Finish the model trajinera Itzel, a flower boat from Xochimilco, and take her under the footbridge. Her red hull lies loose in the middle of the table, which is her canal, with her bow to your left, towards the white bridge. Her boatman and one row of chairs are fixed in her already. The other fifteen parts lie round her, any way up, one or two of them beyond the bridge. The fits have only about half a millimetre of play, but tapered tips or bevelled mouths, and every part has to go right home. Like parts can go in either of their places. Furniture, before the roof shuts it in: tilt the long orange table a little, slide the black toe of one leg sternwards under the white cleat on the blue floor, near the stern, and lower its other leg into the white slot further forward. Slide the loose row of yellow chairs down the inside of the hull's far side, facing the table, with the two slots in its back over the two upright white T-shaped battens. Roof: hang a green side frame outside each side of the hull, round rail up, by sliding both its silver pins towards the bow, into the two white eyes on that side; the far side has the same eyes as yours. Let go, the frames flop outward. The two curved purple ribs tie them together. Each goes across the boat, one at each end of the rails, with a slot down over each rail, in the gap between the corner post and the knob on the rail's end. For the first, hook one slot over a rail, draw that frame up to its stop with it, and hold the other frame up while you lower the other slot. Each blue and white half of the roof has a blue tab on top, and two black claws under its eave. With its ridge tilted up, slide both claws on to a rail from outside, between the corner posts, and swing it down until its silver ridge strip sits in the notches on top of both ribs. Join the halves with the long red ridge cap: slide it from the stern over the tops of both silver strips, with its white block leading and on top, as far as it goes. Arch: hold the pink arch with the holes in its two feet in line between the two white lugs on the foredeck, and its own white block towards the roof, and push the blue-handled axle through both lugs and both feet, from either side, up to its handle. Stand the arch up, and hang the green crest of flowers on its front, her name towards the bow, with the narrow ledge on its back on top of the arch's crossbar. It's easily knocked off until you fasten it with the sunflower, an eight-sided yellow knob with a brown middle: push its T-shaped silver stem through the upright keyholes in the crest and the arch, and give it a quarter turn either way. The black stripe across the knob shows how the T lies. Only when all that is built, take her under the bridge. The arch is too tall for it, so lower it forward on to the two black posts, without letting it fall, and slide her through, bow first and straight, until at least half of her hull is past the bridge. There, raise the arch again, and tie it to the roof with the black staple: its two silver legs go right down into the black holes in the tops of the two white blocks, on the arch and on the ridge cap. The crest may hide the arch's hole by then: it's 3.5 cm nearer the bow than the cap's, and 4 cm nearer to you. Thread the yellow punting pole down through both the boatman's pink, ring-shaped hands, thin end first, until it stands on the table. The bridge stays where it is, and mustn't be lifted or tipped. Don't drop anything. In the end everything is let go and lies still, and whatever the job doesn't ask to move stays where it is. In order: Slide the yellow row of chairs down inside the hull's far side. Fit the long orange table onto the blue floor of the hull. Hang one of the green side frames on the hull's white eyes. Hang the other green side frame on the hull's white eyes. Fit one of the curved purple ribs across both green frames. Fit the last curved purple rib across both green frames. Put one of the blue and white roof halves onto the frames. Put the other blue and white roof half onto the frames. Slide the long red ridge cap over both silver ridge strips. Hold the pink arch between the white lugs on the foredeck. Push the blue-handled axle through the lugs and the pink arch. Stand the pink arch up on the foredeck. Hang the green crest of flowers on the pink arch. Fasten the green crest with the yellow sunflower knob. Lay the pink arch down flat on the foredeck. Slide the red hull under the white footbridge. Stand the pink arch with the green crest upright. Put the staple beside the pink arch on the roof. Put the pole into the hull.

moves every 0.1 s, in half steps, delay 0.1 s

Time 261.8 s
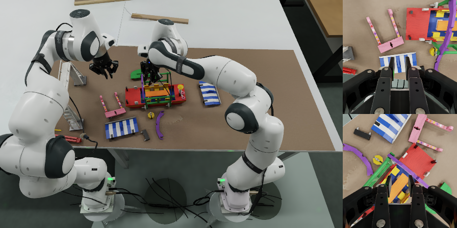C563 R473729410472594482426491566034e575663337 L428709405503600498599497513021e406647288

R514532430521464489500 L483508501503504508500
R517540432523464489505 L487506499502504507500
R520546432523462489505 L493502499
R522544442522466490505
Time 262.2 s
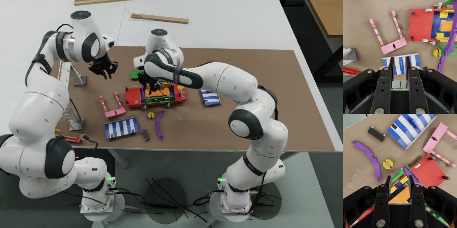C563 R473733397480596482415492551036e576659330 L426710405501600499599499512021e406647288

R525552445522464490500
R529558446524462491500
R530558451522464493500
R531564453521464492505
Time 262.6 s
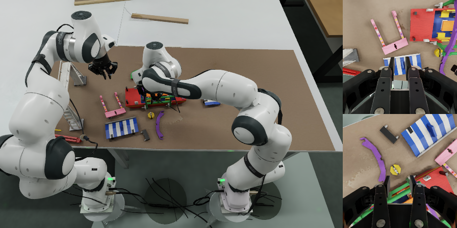C563 R475741387486598484407493535039e577656324 L426710405500600500599500511021e406647287

R535568454522462490505
R536570457522462493505
R536574457522462493500
R537574458522462493500
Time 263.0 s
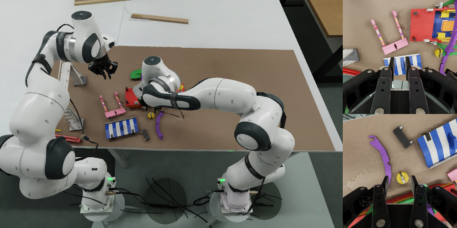C563 R478751379492599488402495519044e577654320 L426710405500600500599500511021e406647287

R537576458521462492500
R529552473518472495500
R526550477517474496500
R523546483517476496500
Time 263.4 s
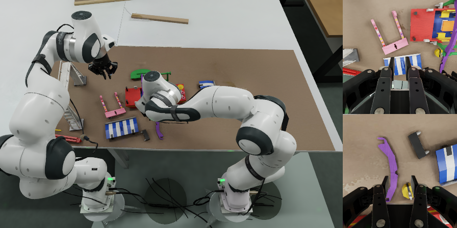C563 R482762372498600492400498504044e577653316 L426710405500600500599500511021e406647287

R522548485515476498500
R516538488514480499500
R511532494511484499500
R508526499511486499500
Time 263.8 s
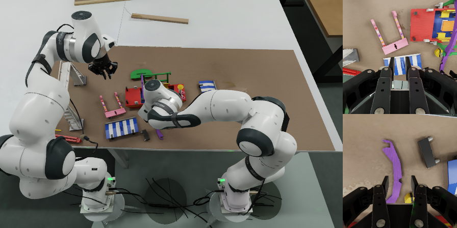C563 R485769368500600495400500496044e577653315 L426710405500600500599500511021e406647287

R504524501511488499500
R501524501510488501500
R499518501509490502500
R496518504507492501500
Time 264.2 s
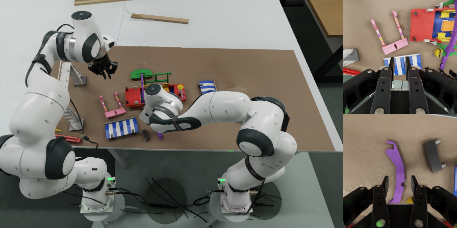C563 R486772367501600497400501493044e577653315 L426710405500600500599500511021e406647287

R496518507507494501500
R493522507507494501500
R492524506506494502500
R492522506506496502500
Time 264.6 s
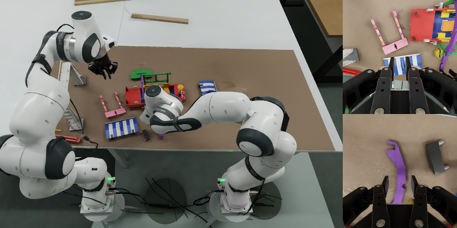C563 R487774367501600497400501491044e577653315 L426710405500600500599500511021e406647287

R492516506506496502500
R491512508506496502500
R492508509506498502500
R492506509506498502500
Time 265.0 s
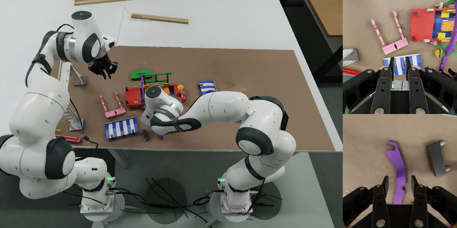C563 R486776367501600497400501491044e577653316 L426710405500600500599500511021e406647287

R493506507506498502500
R495506506
R496506502
R499504501
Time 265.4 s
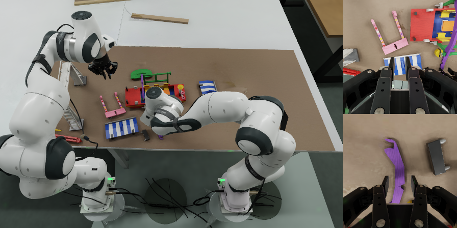C563 R486776368500600499401500490044e576653316 L426710405500600500599500511021e406647287

hold
hold
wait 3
R503506497501492499500
R504514496501484499500
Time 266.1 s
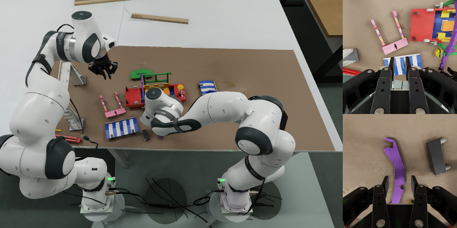C563 R486777368500600500401500490044e576653317 L426710405500600499599500511021e406647287

R505518494499480499500
R504516496499482499500
R503516497497488500500
R500516500499490501500
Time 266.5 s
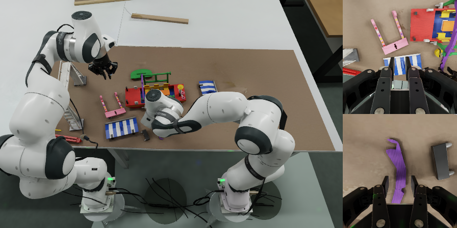C563 R486779367501600500401501484044e576654317 L426710405500600499599500511021e406647287

R500514500499492501500
R501514501499494501500
R501512501
R501510501
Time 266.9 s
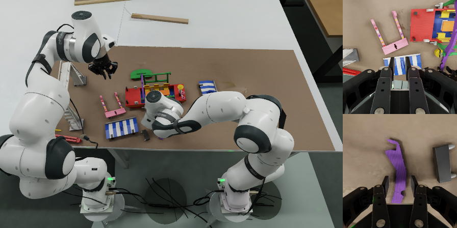C563 R486781367501600500401501483044e576654318 L426710405500600500599500511021e406647287

R501506501
hold
hold
R501500501500496500460
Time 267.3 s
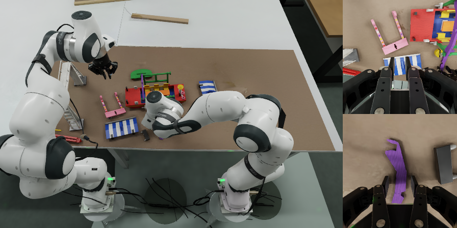C563 R486782367500600500402500483044e575654319 L426710405500600500599500511021e406647288

R501500501500496500460
R501500501500496500460
R501500501500496500472
R501500501500498500481
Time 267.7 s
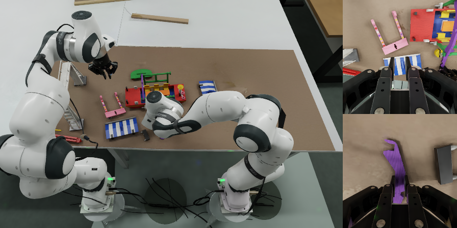C563 R486782367500600500402500481019e575654319 L426710405500600500599500511021e406647288

R500500500500500500481
R500500500500500500481
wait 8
R500486500 L525498498502506491500
R500472500 L548494500503514481500
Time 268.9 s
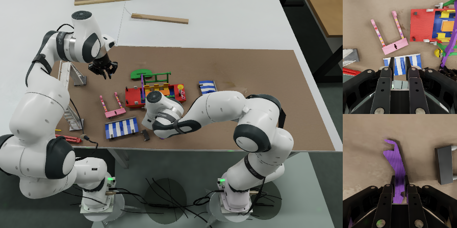C563 R486782367500600500402500480019e576654319 L426710405500600499599500511021e406647288

R505444497501502501490 L575492502505522473500
R511416494504502504490 L587488505509528468500
R514416491 L567490509510524474500
R527406484506504502490 L559492509510524474500
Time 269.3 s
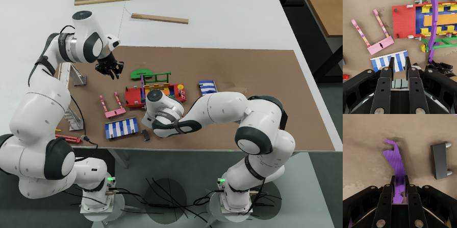C563 R485777368498600502402498480019e577653315 L438709405512599499599488503021e406647287

R538404478507506504490 L553494510510522474500
R545398473509506505490 L557494511510524474500
R544418475509504502490 L542498510510518480500
R547416474510504504490 L545500510510518480500
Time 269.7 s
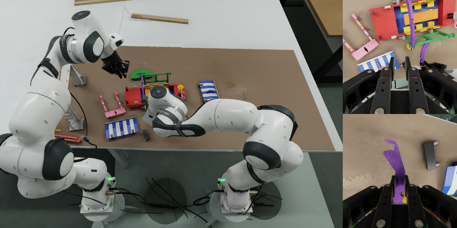C563 R487765368494600506402495482019e580650303 L447707405524597500597476493021e405647288

R548414473510506504490 L550500510510520477500
R549406471510506506490 L557500511510522474500
R542422473507506504490 L542504510507518480500
R541418469509506505490 L542504510509518478506
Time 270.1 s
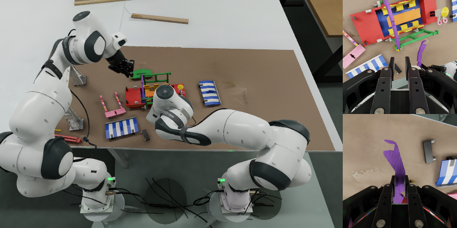C563 R491753367491599512402493483019e585648289 L456705405534594500593466484021e405647289

R540414466507506507490 L547500510510520477506
R542406465508506509490 L557498511510522474505
R535424467505504507490 L543500509510516480500
R538422467506504508490 L543500512510516480500
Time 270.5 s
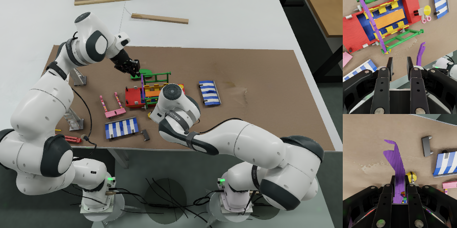C563 R495741365487597519402490485019e590649276 L464705405544590497587457476026e405647291

R538420467506506508490 L548498513510518477500
R540412466506506511490 L556498512511520475500
R535430467505504510490 L542500513510516480500
R539428468505504510490 L545500513510516480504
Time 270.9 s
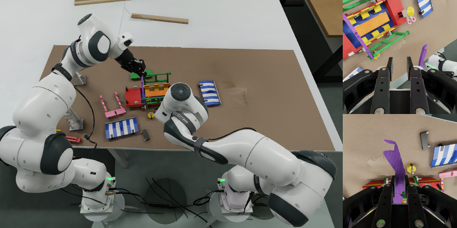C563 R499730364484595525402487486019e596652266 L473704405553585495580448468026e405647293

R542426471506504511490 L549496514510518477500
R548418473508506512490 L556494515510520474500
R539436473504504511490 L542496516510514480500
R545438479505504512490 L545496518510514480500
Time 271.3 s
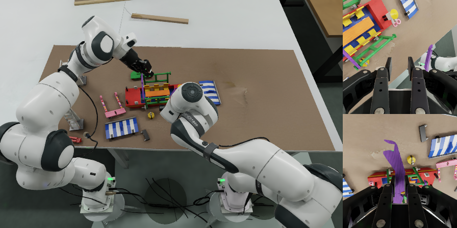C563 R504718364480593532402483487019e601656258 L481703405561579492570441461030e405647295

R553440485507504514490 L549494517511516478500
R562436493508504515490 L558492516511520475500
R549452490505502512490e547530462 L542496519510514480500
R554470502506502511490e546528469 L547498520510514480500
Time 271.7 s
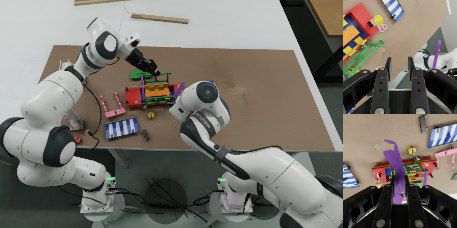C563 R511709366476589538403478489019e606660252 L489702405568572488560435454030e406647299

R558486519508504512490 L551496518510516477500
R568492538511504512490 L561494519511518475500
R552496532509502511490 L544498517509514481500
R537508543512504511490e529504504 L545506516509512484500
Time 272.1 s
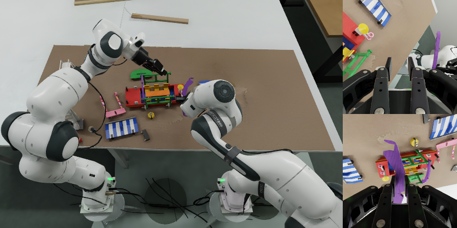C563 R519706370471586543404473489019e611662249 L498701405575564483549430448030e407647304

R523516555513504512490e522494517 L548510513509512484500
R516526570515504513490 L556512509509512484500
R507524549509504511490 L540512512508508488500
R489528549508502509490 L536516511508504491500
